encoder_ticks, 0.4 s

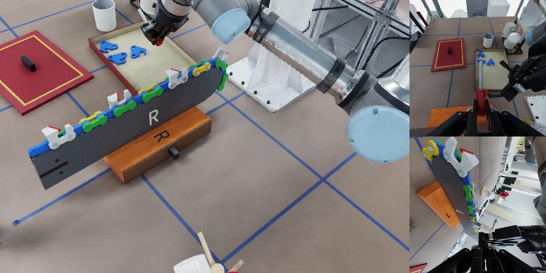R joints 3 -85 120 -21 43 -86, 352 -128 289, 76 57 -32, 3 46 89, 6. L joints -34 -144 -95 -105 -123 13, 414 -106 280, -3 -50 -86, -100 6 0, 20. Camera 936 621 904, -47 -46 -75, -75 66 7
2084,1077,3411,1805,2541,1065,6,1661,413,970,852,645,2193,20

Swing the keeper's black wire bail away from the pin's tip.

2064,1064,3425,1807,2516,1063,22,1661,413,971,853,644,2193,0
